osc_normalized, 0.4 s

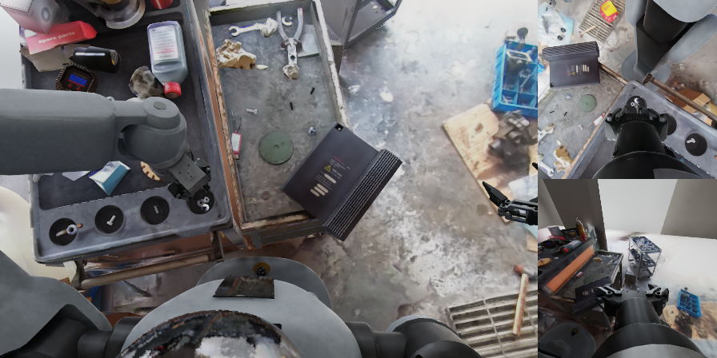R 302 -471 180, 77 29 -57, 36 -93 2, 102. L 278 124 27, -13 -12 -98, -71 70 0, 20. Camera 101 -27 868, 25 1 -97, 2 -100 0

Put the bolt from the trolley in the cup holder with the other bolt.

[0.000, 0.000, 0.000, 0.000, 0.000, 0.000, -1.00, 0.561, -0.166, 0.155, 0.003, -0.004, 0.213, 0.61]
